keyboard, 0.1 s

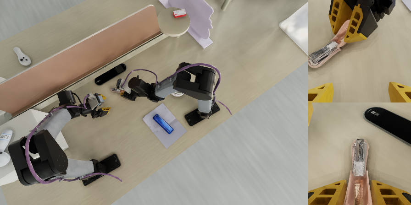R -174 772 268, -81 55 20, 24 0 97, 23. L -253 746 189, 74 54 40, 48 -1 -88, 56. Camera 800, 1 97 25, 100 -1 0

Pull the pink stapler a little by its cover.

R> d1 r1 s4 q4 x4 L> x1
